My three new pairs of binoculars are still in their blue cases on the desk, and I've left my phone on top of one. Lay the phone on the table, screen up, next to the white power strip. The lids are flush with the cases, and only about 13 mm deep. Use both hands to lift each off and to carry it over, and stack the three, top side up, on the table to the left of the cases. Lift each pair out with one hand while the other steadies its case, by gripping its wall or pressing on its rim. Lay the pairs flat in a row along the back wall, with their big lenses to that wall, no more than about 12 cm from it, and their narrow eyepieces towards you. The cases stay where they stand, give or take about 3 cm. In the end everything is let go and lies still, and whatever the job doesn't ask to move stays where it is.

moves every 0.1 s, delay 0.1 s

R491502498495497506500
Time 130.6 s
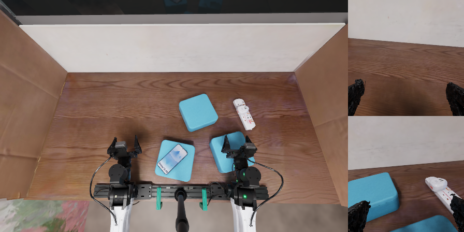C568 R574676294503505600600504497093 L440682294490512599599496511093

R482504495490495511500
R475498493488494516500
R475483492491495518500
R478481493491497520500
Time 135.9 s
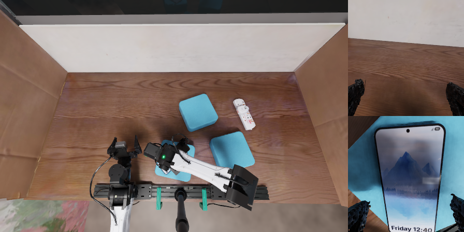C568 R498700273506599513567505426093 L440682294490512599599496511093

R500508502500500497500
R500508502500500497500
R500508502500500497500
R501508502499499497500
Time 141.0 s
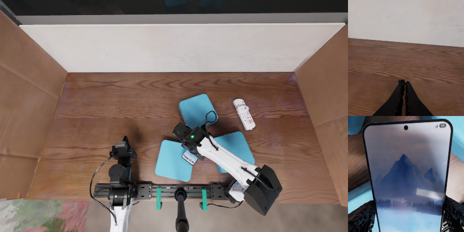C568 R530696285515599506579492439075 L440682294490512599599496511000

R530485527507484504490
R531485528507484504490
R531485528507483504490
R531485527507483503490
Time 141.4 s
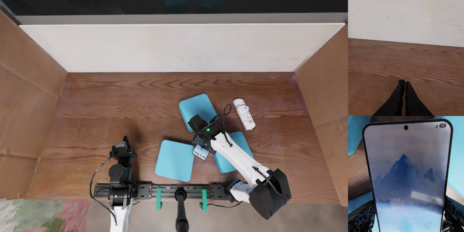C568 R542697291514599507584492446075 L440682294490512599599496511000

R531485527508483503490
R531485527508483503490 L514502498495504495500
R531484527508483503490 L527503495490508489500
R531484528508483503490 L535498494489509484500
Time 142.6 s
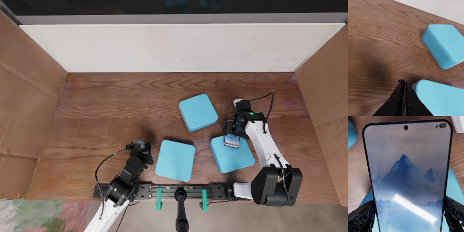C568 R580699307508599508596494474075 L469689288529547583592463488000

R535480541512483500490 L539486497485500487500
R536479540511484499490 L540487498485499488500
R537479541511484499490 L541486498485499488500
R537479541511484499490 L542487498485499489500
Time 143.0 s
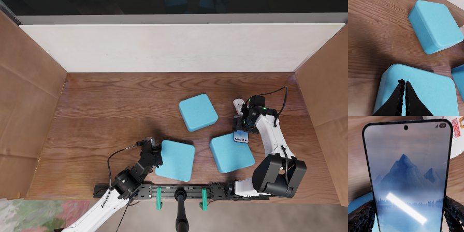C568 R592700313506599509599496484075 L483690285538560570589454491000

R538479540511484499490 L544487498486499490500
R538481539511484498490 L546487496486499492500
R539482538511485498490 L547488495486499494500
R539485537511485498490 L548488496487497496500
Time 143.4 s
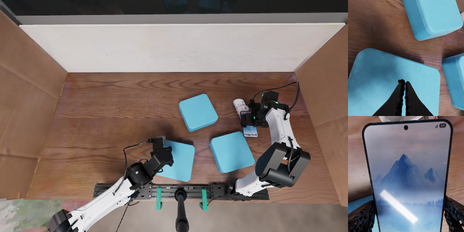C568 R604701320504599511600496494075 L495692283540572557588452499000

R539487537511485498490 L548487497489497497500
R539488537511485498490 L549488497489496498500
R539489537511486497490 L548489498490496498500
R540488537511486497490 L548491498490496499500
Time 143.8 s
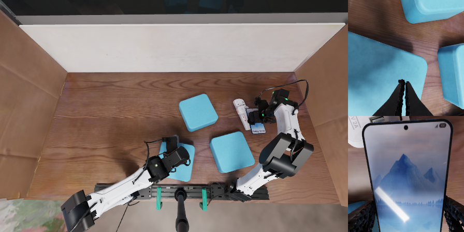C568 R616704327502599512600497505075 L509693280536581545590457506000

R540489536511486497490 L548493497491496500500
R541490536510486497490 L549496496492496501500
R540492535510487497490 L549498495492496502500
R535499533509488498490 L548500496493495503500
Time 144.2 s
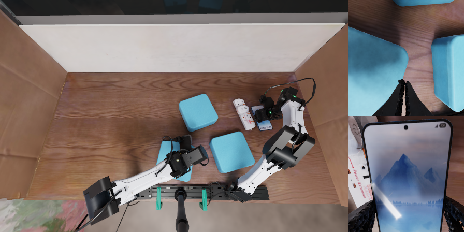C568 R628709333501599514599497514075 L523695278530588536593464512000

R528504529507489499490 L547501497494495503500
R519498524507492499490 L536498499497496501500
R512498521507494499490 L531498499498496500500
R510495520508496499490 L529497499498496501500
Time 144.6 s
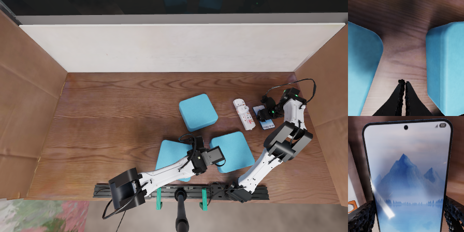C568 R634717336498599511598500521075 L534698276522593530595473516000

R510495520507496499490 L530498499498496501500
R509495519507497500490 L527499500499497501500
R509493519507498499490 L523497500499497500500
R508494517507498499490 L521496501
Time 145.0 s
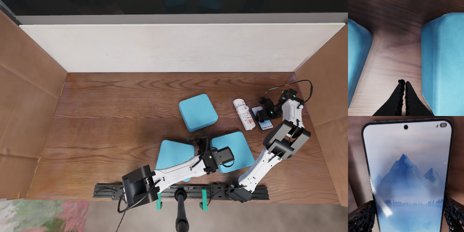C568 R635722337496599510597501523075 L540700275517595527596478519000

R508494516506498499490 L517495501
R507496514505498500490 L515496501500498499500
R506498514505498500490 L515497500
R506498513505499500490 L516497500
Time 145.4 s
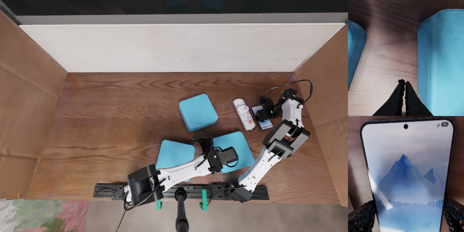C568 R635722338496599511597502523075 L543700275515595526596479520000

R506500512505499500490 L515497500500499499500
R506502512504499500490 L515497500500499500500
R505502511504499500490 L514496501
R505502510504499500490 L512497500
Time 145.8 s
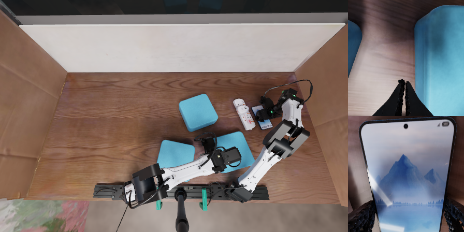C568 R636722338496599510597502523075 L545701275513596526596481520000

R504502510504499500490 L510496500
R504502510504499500490 L509495501
R504502510504499500490 L509495501
R504502510504499500490 L509495501
R504502509503499500490 L507497501
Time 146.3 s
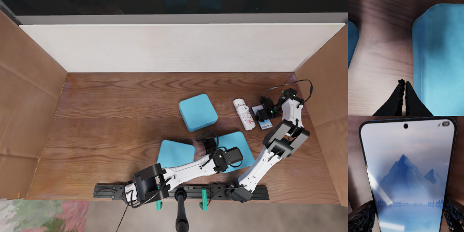C568 R636722339496599511597502523075 L547700275514596526596481521000

R504502509503499500490 L503499501
R504502509503499500490 L501500501
R504502509503499500490
R504502508503499500490
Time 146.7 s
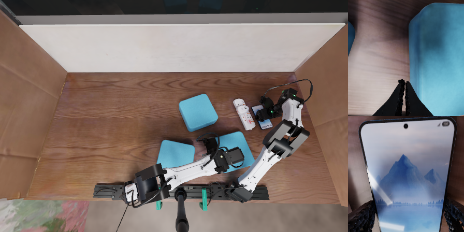C568 R636722339495599511597502523075 L548700275515596526596480521000

R503502507503499500490
R502502506503499500490
R502502506
R502502506503499500515
R502502506503499500515
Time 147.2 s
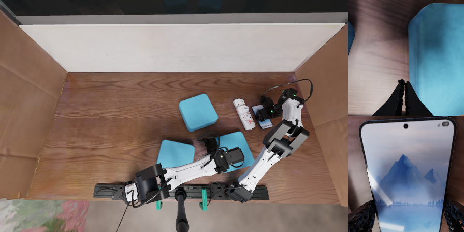C568 R636722339495599511597502523075 L548700275515595526596480521000

R502502506503499500514
R499502503
R498502503
R498503503
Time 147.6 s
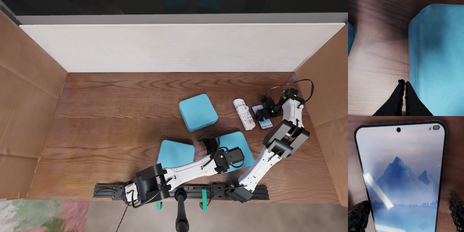C568 R637722340496599513597501523089 L548700275514595526596480521000

R498498503
R498492503502498500500
R498480504504498498500
R498468504506498497500
R499451504509498495500
R500434505512498493500
R502435508512498493500
R502446509511499494500
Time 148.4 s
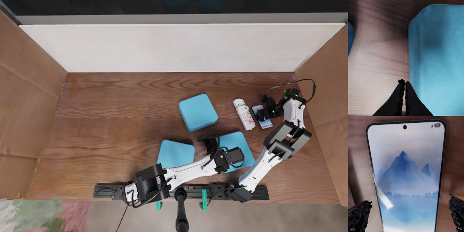C568 R637717339498599515597499523089 L548700275514595526596480521000

R500464506507499496500
R499472504506499497500
R499473504506499497500
R499473504506499497500
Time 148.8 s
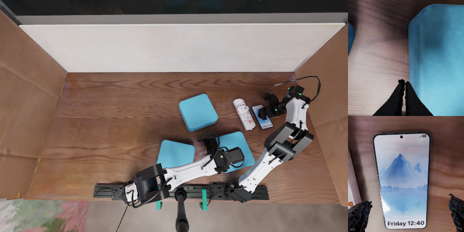C568 R637712340500598518597496523089 L548700275514595526596480521000

R500473506506499497500
R500479505505499498500
R500489503
R500497502
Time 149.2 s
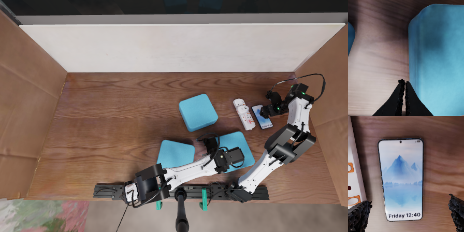C568 R637706340502597522597493523089 L548700275514595526596480521000

hold
hold
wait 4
R494499489501499502460
R486498478503498505460
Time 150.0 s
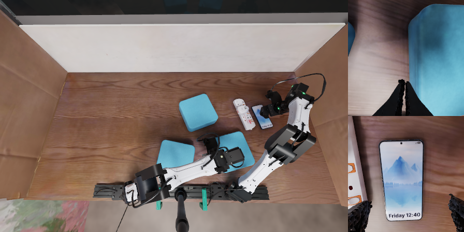C568 R637706341502597523597493524079 L548700275514595526596480521000

R478497467503498508460
R478495463504498508460
R477496463504498509461
R475499463504497509481
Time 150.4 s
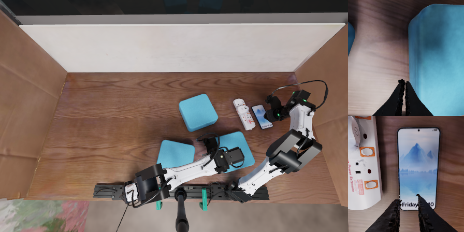C568 R631704331496596527597497526010 L548700275514595526596480521000

R474500464504497510500
R474501464504497510500
R474500465504497510500
R474500465504497510500
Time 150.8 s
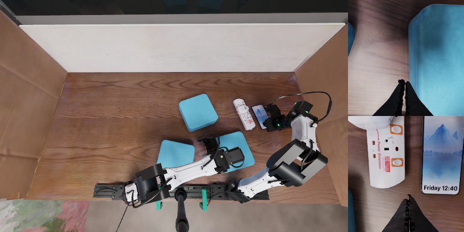C568 R624702320487594531596504527000 L548700275514595526596480521000

R474500465505497510500
R474501465505496509500
R474501465505496509500
R475501468505496509500
